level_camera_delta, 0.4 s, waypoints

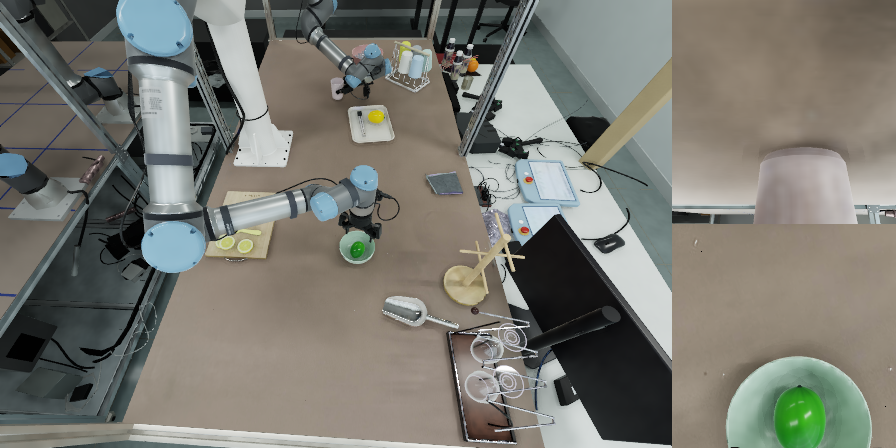R 61 890 548, 0 100 0, 91 0 -40, 88. L -19 953 1602, -90 43 6, -7 0 -100, 82. Camera 1009, -2 83 56, 100 3 0

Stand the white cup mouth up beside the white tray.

R500500500500500500500 L504472498500500492506
